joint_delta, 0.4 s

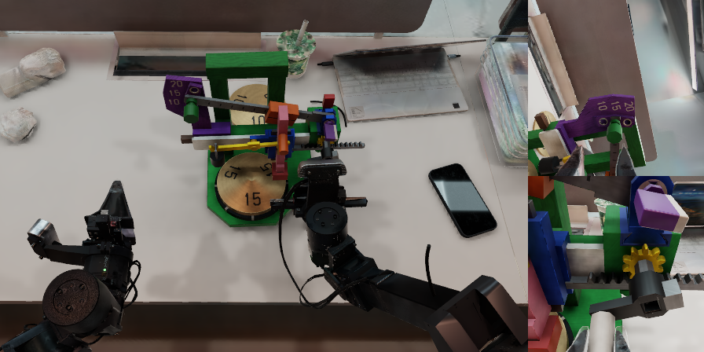R joints 40 107 48 43 30 9, 428 -60 136, 96 15 -25, 15 -99 -2, 15. L joints -43 42 25 19 -53 -76, 278 230 285, 99 16 -3, 6 -19 98, 19. Camera 17 -5 862, 48 4 -88, 11 -99 1

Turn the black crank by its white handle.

R489510485517497494485 L500500500500500500499
